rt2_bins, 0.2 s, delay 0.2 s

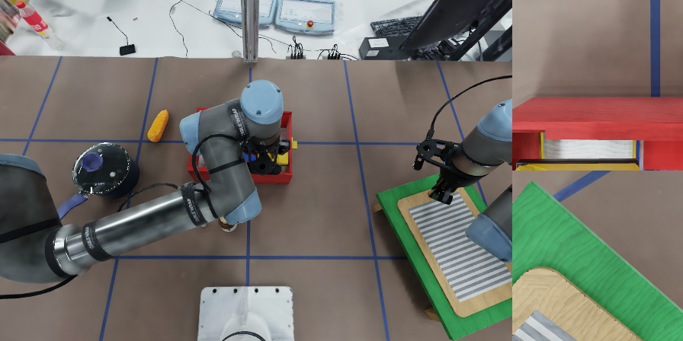R 367 -524 155, -13 -22 -97, 86 -51 0, 20. L 494 -56 130, 13 -7 -99, 5 100 -6, 43. Camera 188 -20 788, 36 -1 -93, 0 -100 1

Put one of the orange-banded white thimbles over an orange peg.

0 128 128 128 128 128 128 255 128 128 120 128 128 128 246
